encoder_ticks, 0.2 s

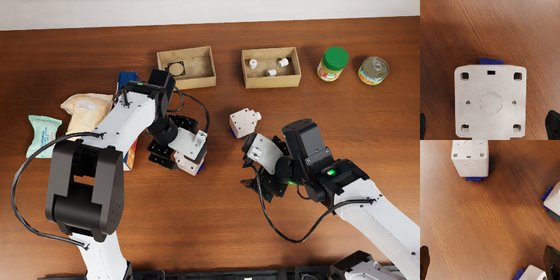R joints 25 72 40 -25 -22 -29, 250 -63 127, 30 55 -78, 87 -49 -1, 85. L joints -16 113 78 -59 21 106, 313 102 70, -17 -34 -93, -87 49 -2, 87. Camera 19 37 900, 36 0 -93, -3 -100 -1
2332,2867,2499,1768,1799,1716,85,1868,3334,2930,1376,2285,3249,87

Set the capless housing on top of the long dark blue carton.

2332,2867,2499,1768,1799,1716,86,1852,3362,2914,1400,2282,3225,88
